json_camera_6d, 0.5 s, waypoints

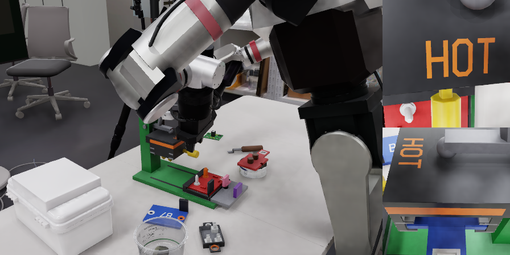R -5 -3 1163, -44 80 -40, -84 -21 50, 40. L 11 43 1031, -1 76 65, 53 -55 65, 32. Camera 590, 0 -92 -39
{"right": {"position": [-0.005, -0.003, 1.163], "rotation": [-0.311, -0.558, -0.769, -0.842, -0.214, 0.496], "gripper": 0.040}, "left": {"position": [0.011, 0.043, 1.031], "rotation": [-0.850, -0.349, 0.395, 0.527, -0.553, 0.645], "gripper": 0.032}}

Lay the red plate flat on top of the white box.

{"right": {"position": [-0.002, -0.007, 1.165], "rotation": [-0.311, -0.559, -0.768, -0.841, -0.213, 0.496], "gripper": 0.040}, "left": {"position": [0.017, 0.047, 1.020], "rotation": [-0.851, -0.344, 0.396, 0.525, -0.560, 0.642], "gripper": 0.033}}
